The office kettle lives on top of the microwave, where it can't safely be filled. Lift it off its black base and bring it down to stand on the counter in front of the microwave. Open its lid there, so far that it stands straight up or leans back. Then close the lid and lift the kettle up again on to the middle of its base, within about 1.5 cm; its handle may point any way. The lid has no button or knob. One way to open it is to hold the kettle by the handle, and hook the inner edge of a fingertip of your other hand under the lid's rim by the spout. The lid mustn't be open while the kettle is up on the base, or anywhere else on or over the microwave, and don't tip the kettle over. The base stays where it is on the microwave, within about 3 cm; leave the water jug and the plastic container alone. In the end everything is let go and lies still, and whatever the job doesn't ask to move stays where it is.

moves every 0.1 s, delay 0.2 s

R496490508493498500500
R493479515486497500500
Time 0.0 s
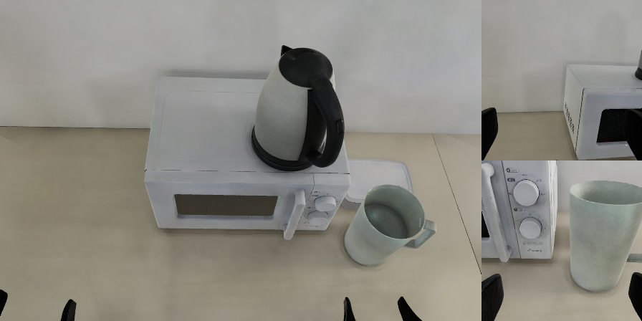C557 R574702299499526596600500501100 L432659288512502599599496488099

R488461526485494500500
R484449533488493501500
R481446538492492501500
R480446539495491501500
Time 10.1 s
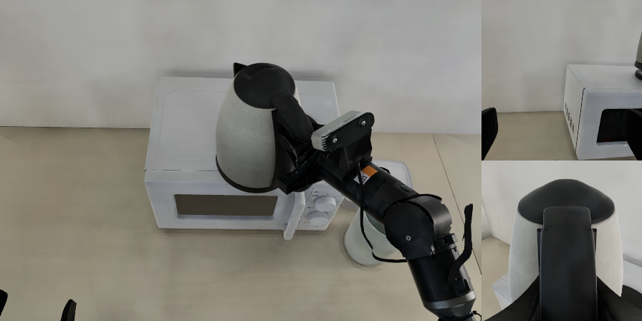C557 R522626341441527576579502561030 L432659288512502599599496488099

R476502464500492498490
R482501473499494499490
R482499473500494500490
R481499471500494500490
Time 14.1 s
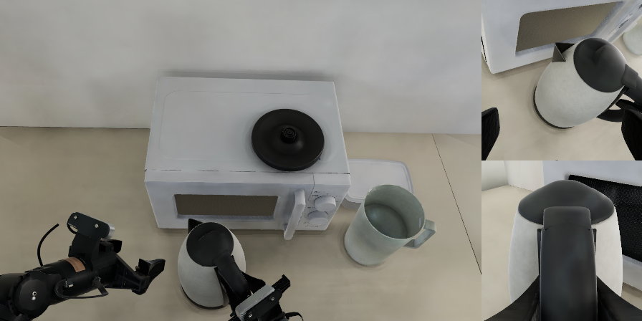C557 R504705311442527576580501560030 L466681314553572544583467455093

R495511491500495497490 L533502520490511493500
R496510492499495497490 L533502519490512493500
R496510491499495497490 L523500512493508495500
R496510491499495497490 L520501508495507496494
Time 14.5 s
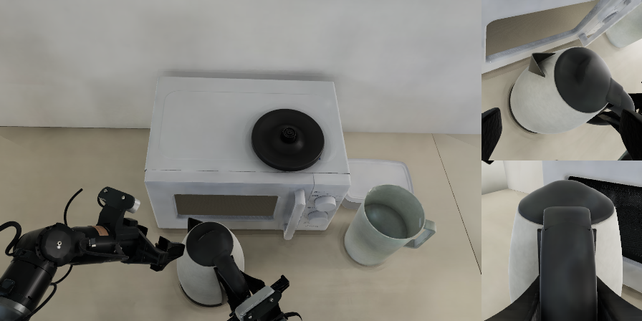C557 R504706311441526577580501561030 L475683322561574530576457451093

R496510491499495497490 L518502507496506496494
R496509492499495497490 L519504507496505496500
R497508493498496498490 L516503506497504496500
R499508495498498498490 L514503504498503497500
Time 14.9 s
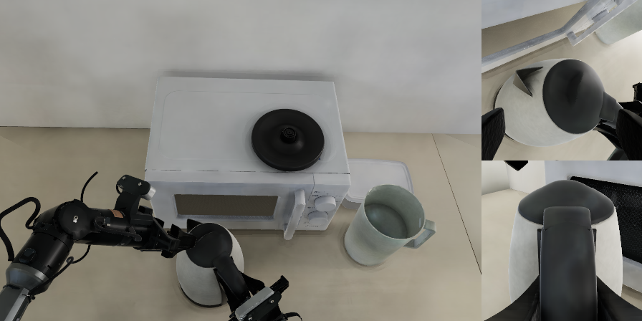C557 R503706310440525576578500562030 L480685325564573522572452449088

R500507497498499498490 L511503502499502498500
R501507498 L510503502
R502507499 L509503503
R502506499 L509504504
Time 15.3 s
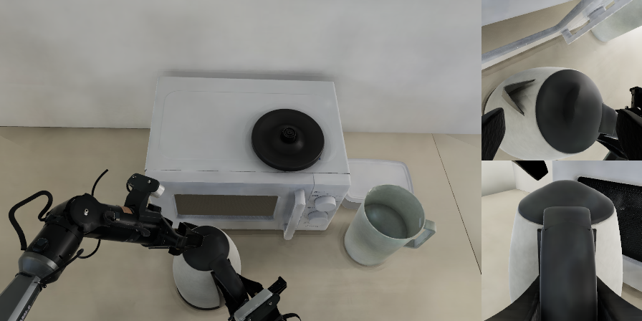C557 R502706309438525575577500564030 L483687326566573519570451448088

R502506499 L508505503
R501506499 L507503502
R501505499 L505502501
R501505499 L504501501
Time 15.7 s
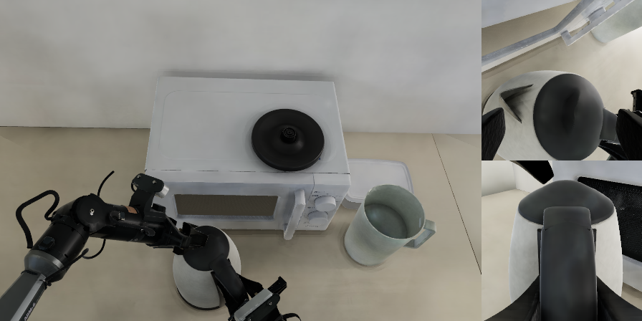C557 R502706309438525575577500564030 L484688327566573520570451448088

R501505499 L503501501
R501505499 L503501501
R501504499 L503500500
R501504499 L503500500
R501504499
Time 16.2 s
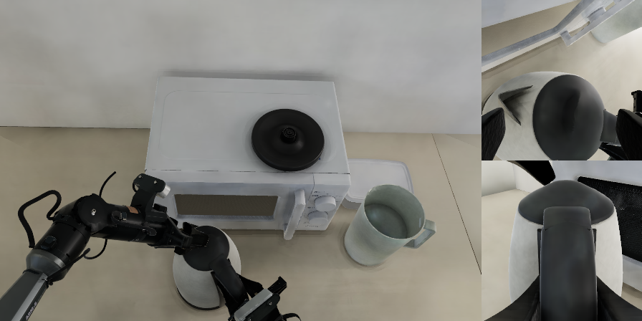C557 R502706309438525575577500564030 L485688327566572520570450448087

R501504499
R501504499
R501503499
R501503500
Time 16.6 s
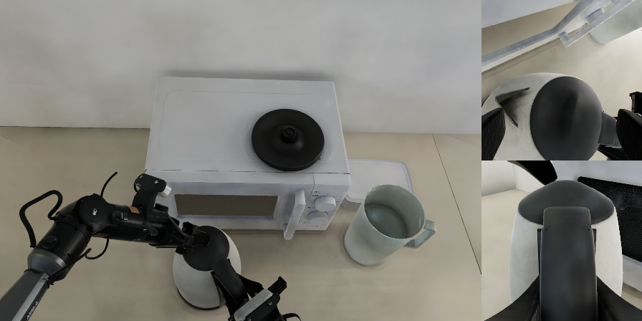C557 R502706309438525575577500564030 L485688327567572519569450448087

R501503499
R501503500
R501503500
R501503500
R501503500
R501503500
R500502500
R500502499
R500502499
hold
L505508500500501500500
L510517499500502500500
L509517499
L506511499
L506504497
L509500494
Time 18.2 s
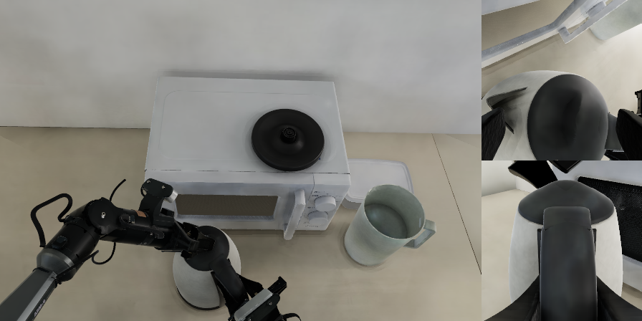C557 R502706309438525575577500564030 L488693326567572518568450447087

L511500491
L511499490
L514499487
L516499483
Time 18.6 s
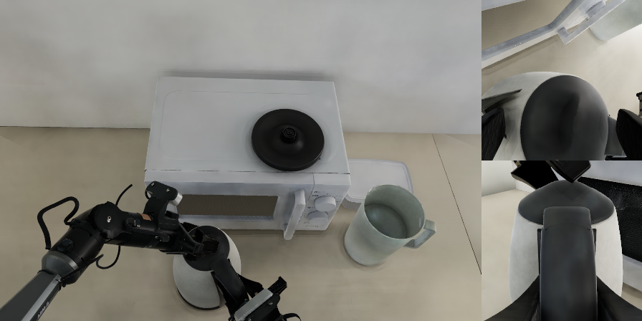C557 R502706309438525575577500564030 L490694326566572520569451447087

L514496484498503499500
L512494483497504499500
L511491483497504499500
L511489483497504499500
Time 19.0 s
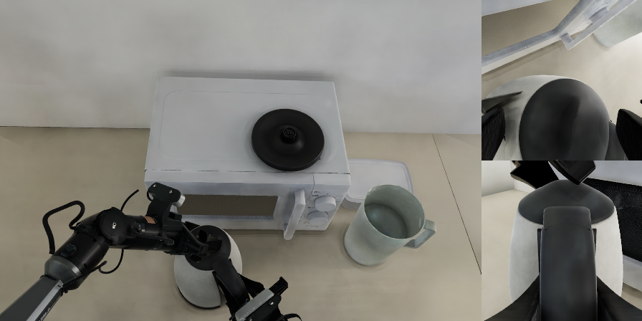C557 R503706309439525575578501563030 L491694326565572524571453448087

L512488482500505501500
L512486482503505503500
L512485482506505505500
L512483482507505506500
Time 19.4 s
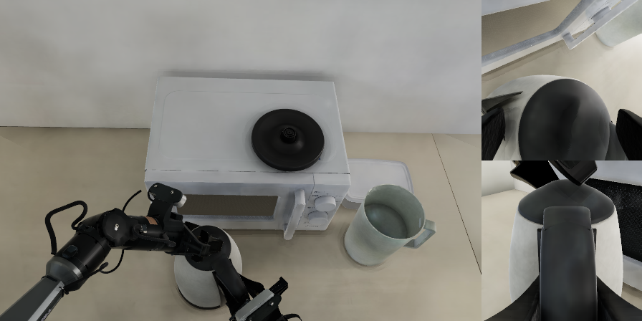C557 R503706309439525575577501563030 L491694326562574526573457447087

R498500501 L512481483511504508500
R498500501 L512479483514504510500
R498500501 L513479484517503511500
R498500502 L512479484518503512500
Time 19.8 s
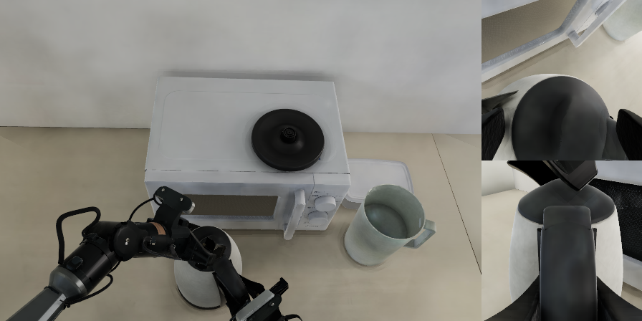C557 R503706309438525575577500564030 L492692323552578534576475440088

R497500502 L512481485518502512500
R497500502 L513484485517501512500
R497500502 L513486485517501512500
R497500502 L514488484517501512500
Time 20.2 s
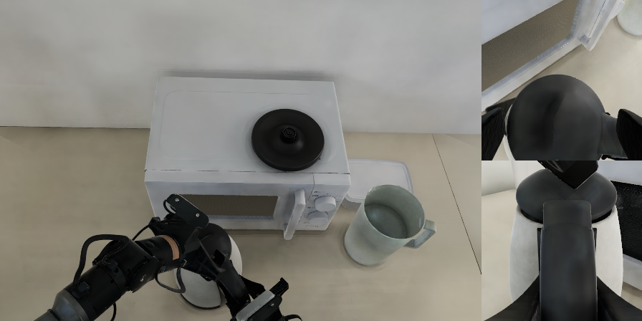C557 R503706309438525575577500564030 L493688322541577549577499436088

R497500502 L514490484517501512500
R497500502 L514491484517501511500
R497500502 L509485490511501506500
R497500502 L503479498504500502500
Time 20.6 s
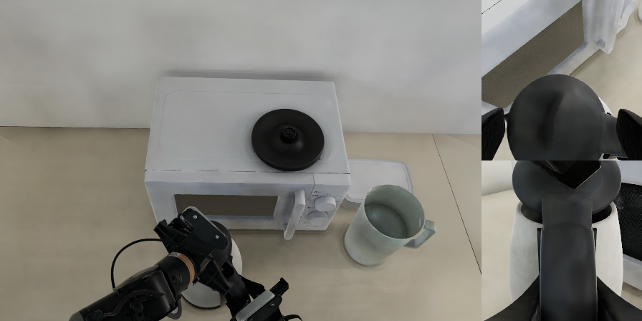C557 R503706309438525575577500563030 L495683320529571565574526438088

R497500502 L496478506497502497500
R498500502 L491476513494503493500
L485489518491504491500
L486499520490506487500
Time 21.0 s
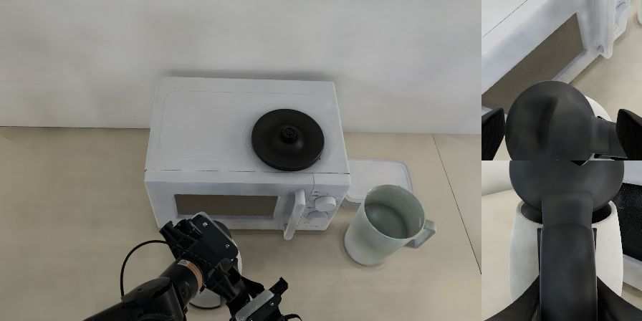C557 R503706309439525575577501563030 L495679320531572562572524435088

L492508515490507485492
L497515509490507485492
L504513500490507486488
L511509493489507486491
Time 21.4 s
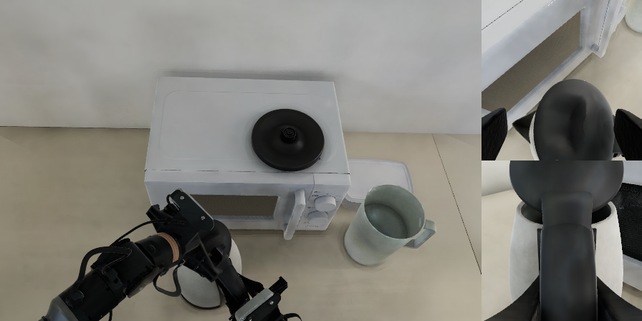C557 R503706310438525575577501563030 L491683325544574550570507429080

L514498490493504491488
L515489488497502495492
L514479485
L516471479
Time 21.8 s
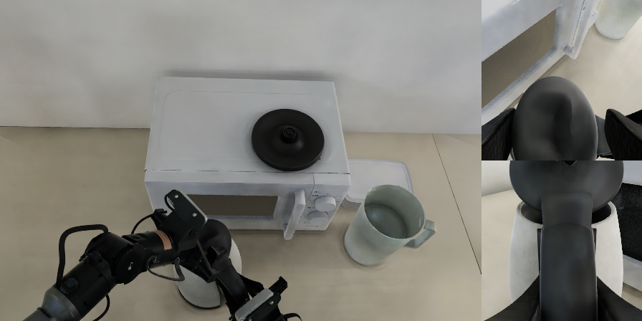C557 R503706310438525575577501563030 L495684322555573541566492426065

L518470474
L516473474
L511479480
L509484484
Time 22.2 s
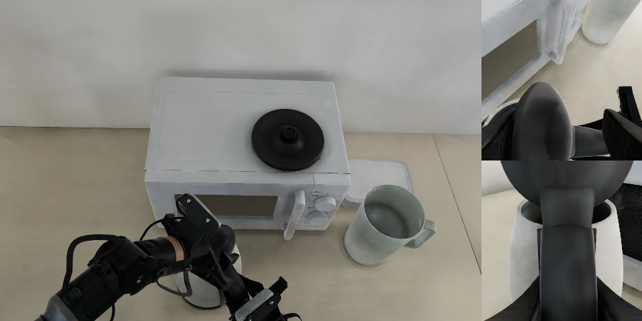C557 R503706310438525575577501563030 L502677315556573540565491425065

L507487487
L507488488
L505488491
L502488495
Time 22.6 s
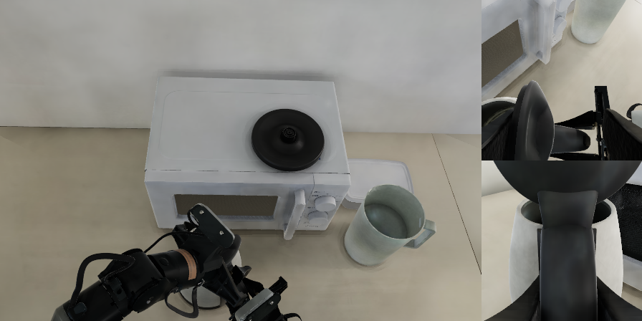C557 R503706310438525575577501563030 L507675309555574539565491425065

L501489496
L502491496
L503491495
L503491495
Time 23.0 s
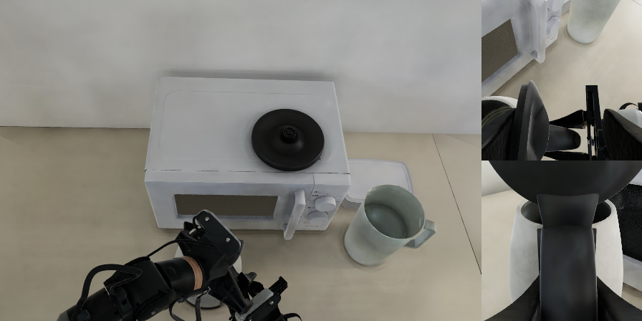C557 R503706310438525575577501563030 L508675307555574539566491425065

L502491496
L500491498
L499492500
L498492502
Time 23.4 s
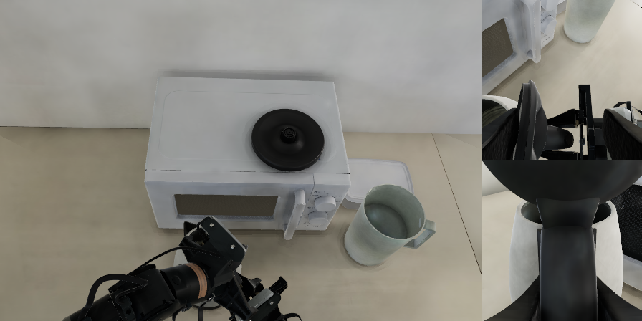C557 R503706310438525575577501563030 L510675305555574539566491425065

L498492502
L498492502
L498492502
L498493502
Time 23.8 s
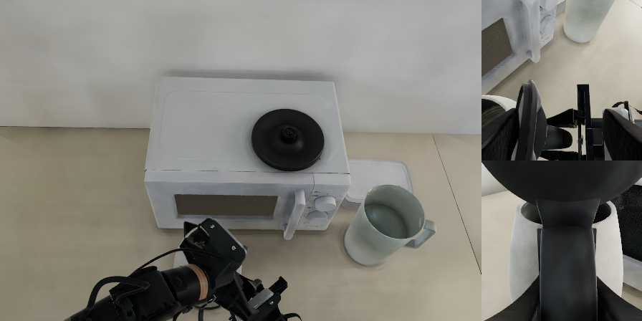C557 R503706310438525575577501563030 L510674305555574540566491425065

L498494501
L499496501
hold
hold
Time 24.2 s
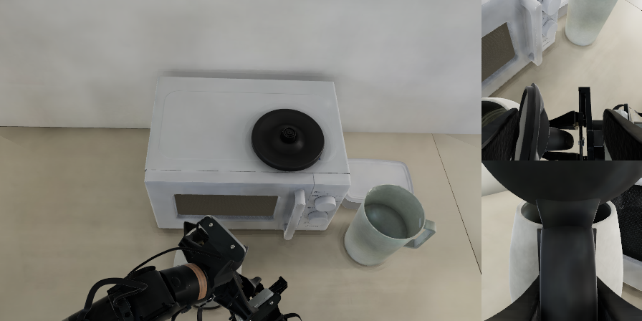C557 R503706310438525575577501563030 L509673305555573541566492425065

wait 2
L492506508
L485511516
L479513523
L478512526
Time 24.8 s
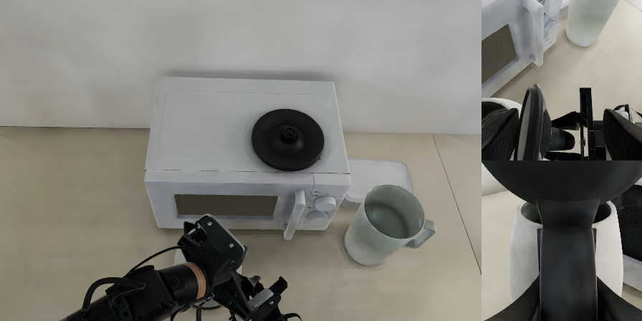C557 R503706310438525575577501563030 L507673307554573542567493426065

L478506527
L479501528
L479502529
L478505530
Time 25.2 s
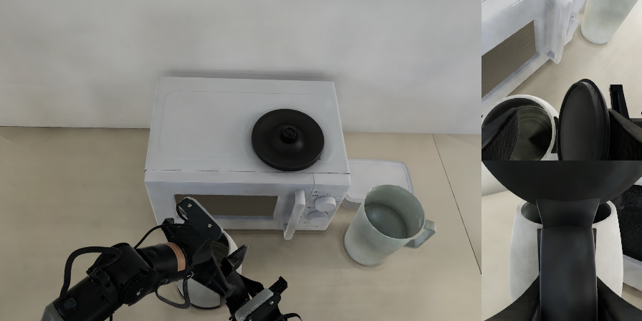C557 R503706310438525575577501563030 L499675316555573542567492426065

L480513529
L482518527
L489516518
L492520513
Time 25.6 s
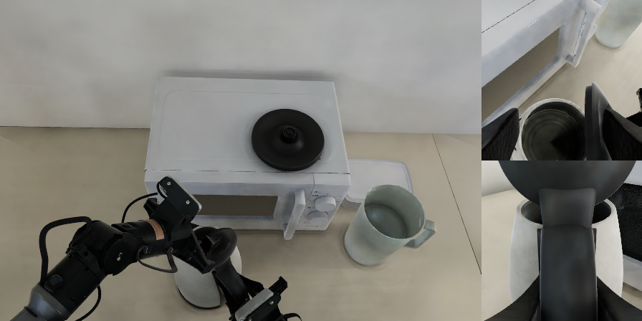C557 R503706310438525575577501563030 L491676326555572542566493426065

L493523511
L493524512
L494520511
L496518508
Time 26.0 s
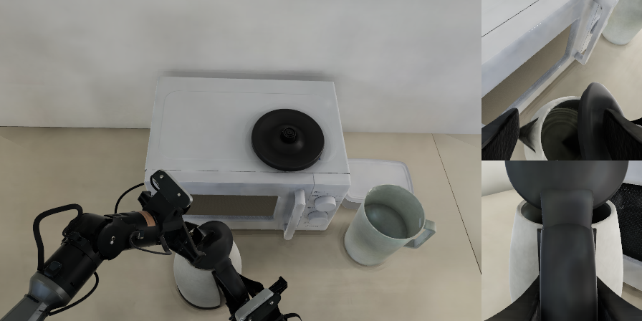C557 R503706310438525575577501563030 L488681330556572541565492425065

L497517506
L498516506
L498516506
L498516505
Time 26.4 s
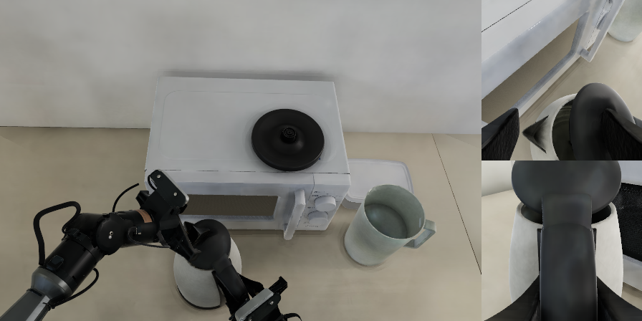C557 R503706310438525575577501563030 L487684331556572541565492424065

L498516505
L498515505
L499512504
L499510503
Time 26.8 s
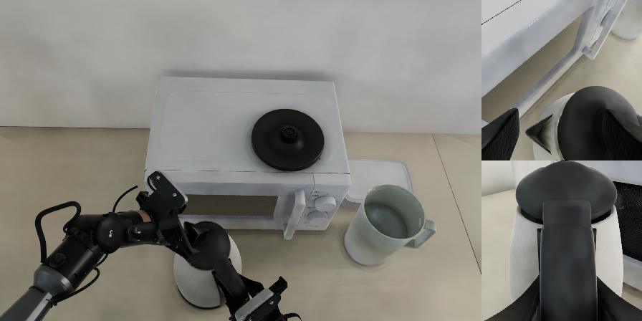C557 R503706310438525575577501563030 L486687332556572541565492424065

L499508502
L499508502
L500508502
L500508502
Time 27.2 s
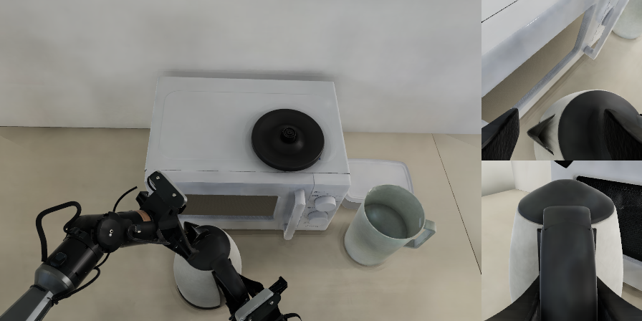C557 R503706310438525575577501563030 L486687332556572541565492424065

L500506501
L500503501
hold
hold
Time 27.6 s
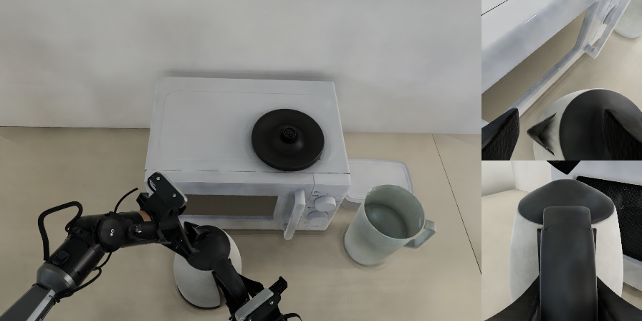C557 R503706310438525575577501563030 L486689333556572540565491425065

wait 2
L492492495502498499500
L484485490504497498500
L474478484506495497500
L470473480508494497500
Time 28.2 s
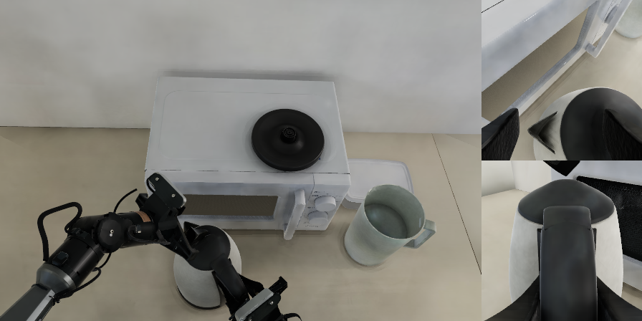C557 R503706310438525575577501563030 L484689332556572542567491426065

L477479484506495498500
L475483482506494498500
L470487480506493498500
L468489479506492499500
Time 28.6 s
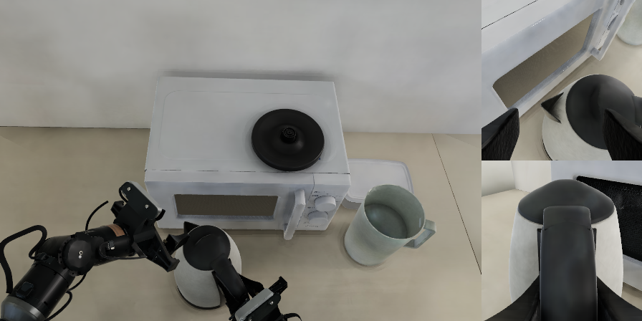C557 R503706310438525575577501563030 L476682326555567550571494430065

R499493500 L470489481506492499500
R500488500 L473489482506492498500
R500485500 L475491484506493499500
R500482501 L479493486505494499500
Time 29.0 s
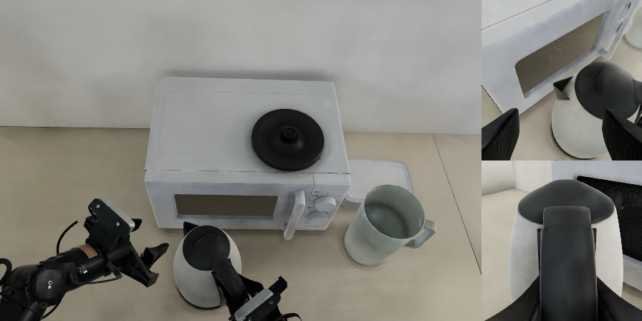C557 R502706309438526574577500564030 L466678320551562559577497436065

R500482502 L486494490504496500500
R500478503503501503490 L489495491503496500500
R500474504504502504490 L490495492503497500500
R499471505505502505490 L489496493503497500500
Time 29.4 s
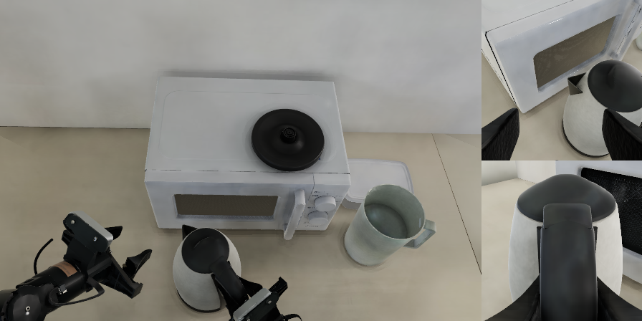C557 R503707308438532572576500565030 L461677317548559565581499441065

R499468507505502506490 L490497493503497500500
R499466508506503507490 L492497493503498500500
R499463509507503507490 L493496493503498500500
R499461510507504508490 L493496493503498500500
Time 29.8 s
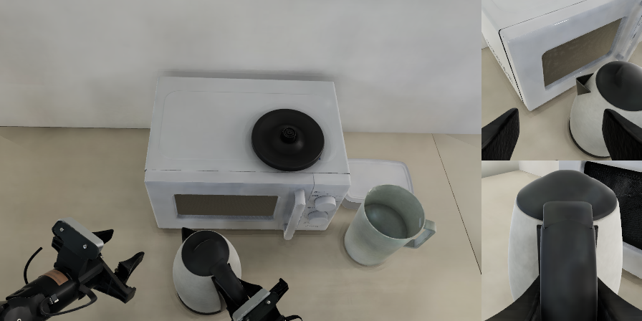C557 R503707306438536570575499566030 L457676315546557568583500444065

R499461511508504509490 L496497495
R498462511508504510490 L498498496
R498463512509504510490 L499498497
R498463512509504511490 L500498498
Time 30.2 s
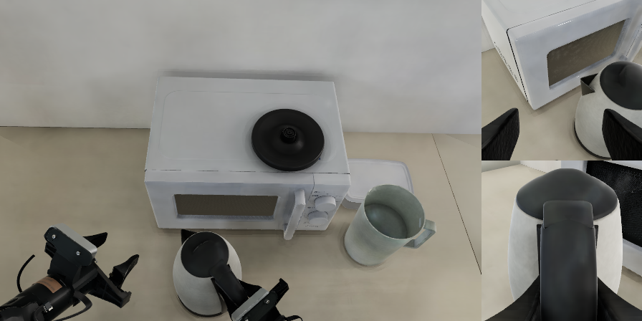C557 R503706306439538569574498567030 L455676314544556570584501446065

R498463512509504511490 L500498498
R498463512509504511490 L500498498
R499465512508504510490 L500498498
R499467512508504510490
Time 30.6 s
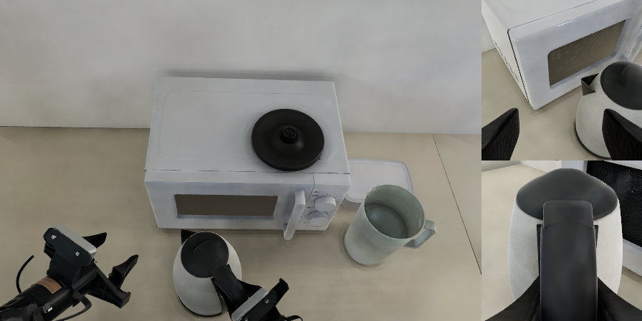C557 R503706306439538569574498567030 L455675314544555570584502446065

R499471510507504509490
R501478509506504507490
R501483508505503505490
R501489505503502503490
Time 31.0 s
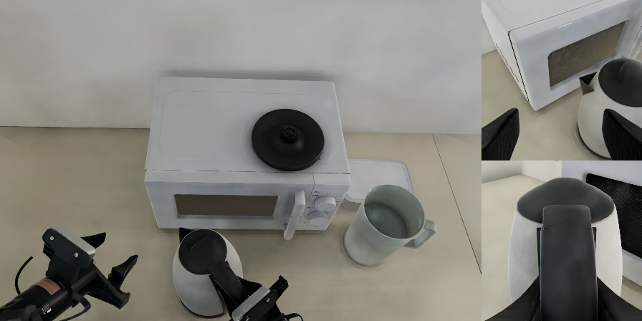C557 R502701307438532571575499566029 L455675314544555571584502446065

R501496502
hold
hold
hold
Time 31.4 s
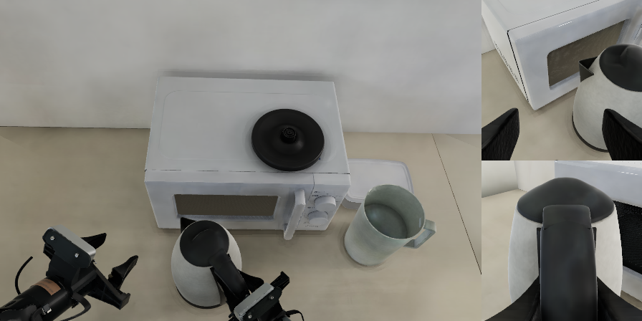C557 R502698309438528573576500564029 L455675313544555570584502446065

R499485499500494500490
R499469499500488500490
R498450498500483499490
R494440495501481499490
R496457495500486498490
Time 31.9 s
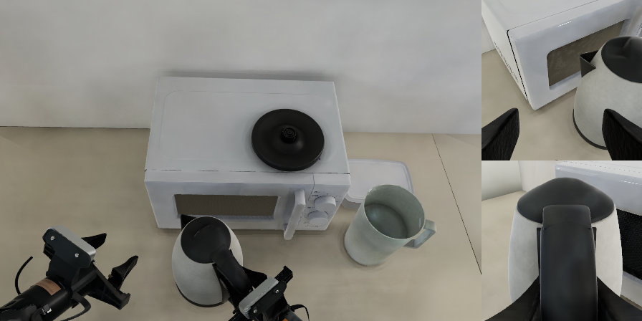C557 R503690310432528568571501570029 L455675313544555570584502446065

R499455496500493498490
R501449499499498498490
R501437500
R501426500
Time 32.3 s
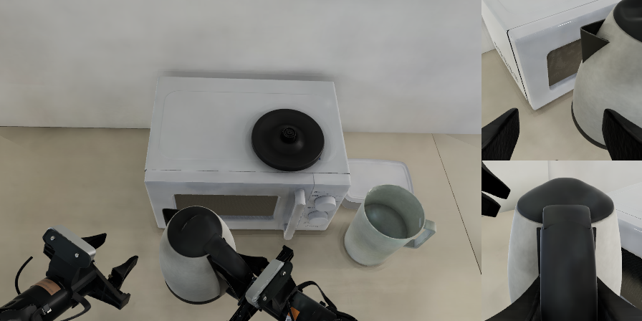C557 R501671308425529559562499579029 L455675313544555570584502446065

R501422500
R502424500
R502426499
R501429499
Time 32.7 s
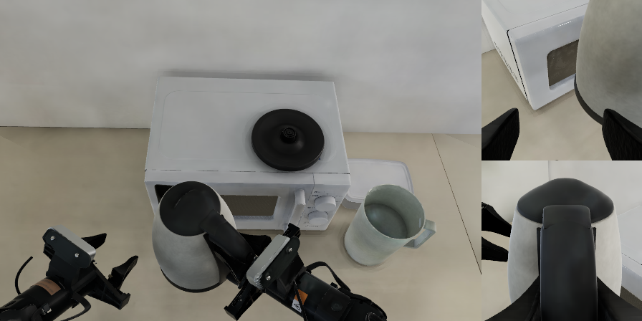C557 R501645309424527560562499579029 L455675313544555570584502446065

R503434505497500499490
R507437511497500499490
R514458520497503499490
R518477526497505499490
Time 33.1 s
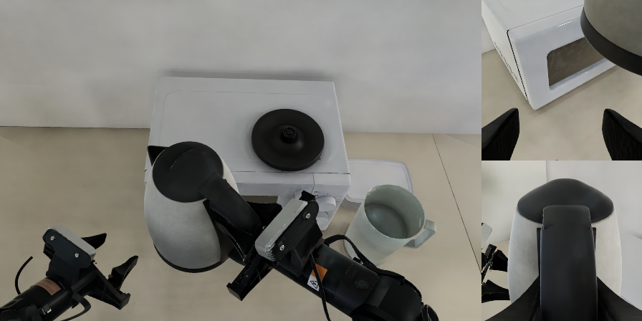C557 R502623311425526561563499578029 L455675313544555570584502446065

R520492531497507499490
R521503534497508499490
R522508534497507499490
R522509534498506500490
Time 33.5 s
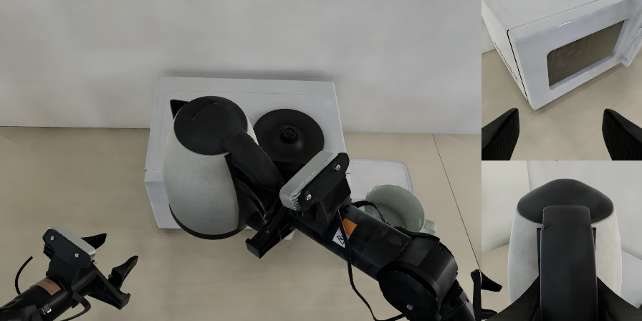C557 R511617323432527568571499571029 L455675313544555570584502446065

R513506522498503501490
R513506522498503502490
R515507525498504502490
R519508531498505503490
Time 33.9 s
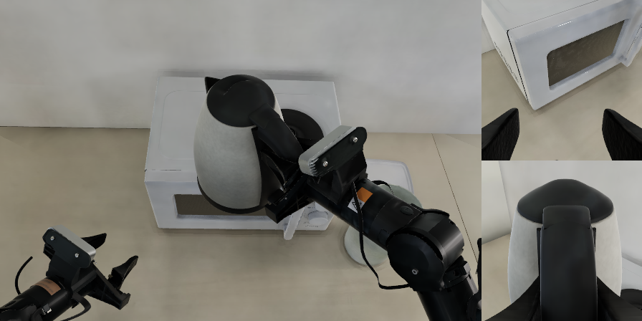C557 R518618331437528573575498566029 L455675313544555570584502446065

R513507524498504502490
R514507525499504502490
R516507528499505503490
R520506532499505503490
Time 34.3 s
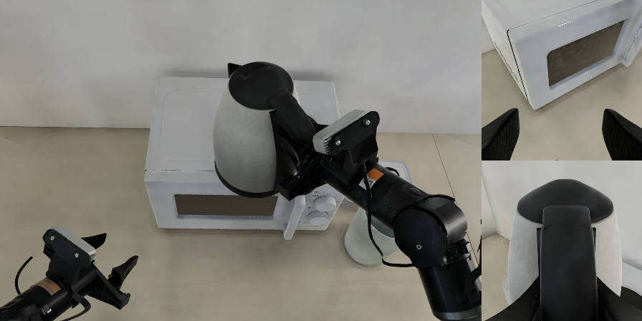C557 R525621340443529577580498560029 L455675313544555570584502446065

R514505524499504503490
R514504524499504503490
R515502524499504503490
R515501525500504504490
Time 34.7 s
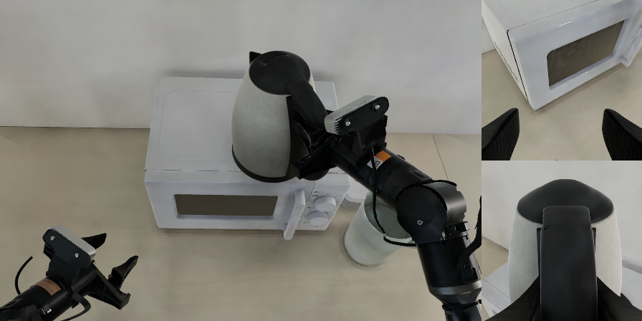C557 R532624350449530580584498554029 L455675313544555570584502446065

R514500523500504504490
R511499519500503504490
R508498515500502504490
R505497511500501504490
